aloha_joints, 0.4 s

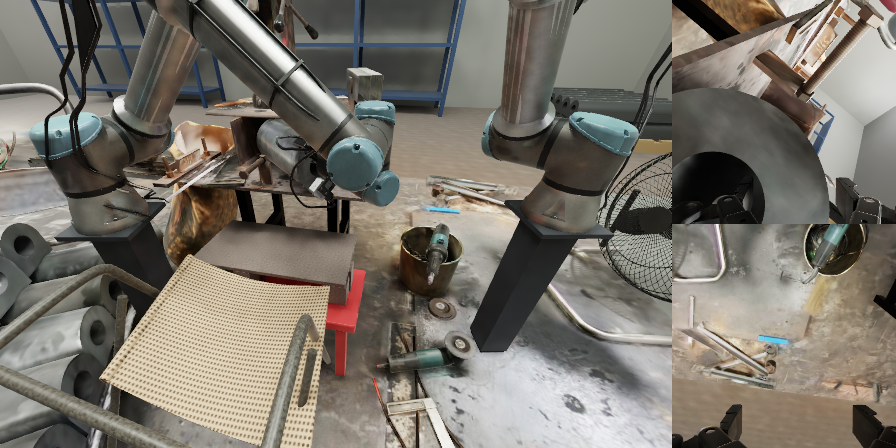R joints 44 -128 110 -95 -70 -40, 372 -603 435, 50 -1 -87, 2 100 0, 88. L joints -16 -45 85 -40 -52 -130, 174 86 122, 81 59 0, -37 52 77, 69. Camera -557 5 368, 83 -1 -56, -1 -100 0
[-0.287, -0.789, 1.482, -0.703, -0.912, -2.261, 0.79, 0.775, -2.226, 1.923, -1.654, -1.215, -0.705, 1.00]

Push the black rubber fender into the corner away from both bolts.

[-0.286, -0.792, 1.487, -0.703, -0.912, -2.261, 0.75, 0.775, -2.226, 1.923, -1.654, -1.215, -0.705, 1.00]
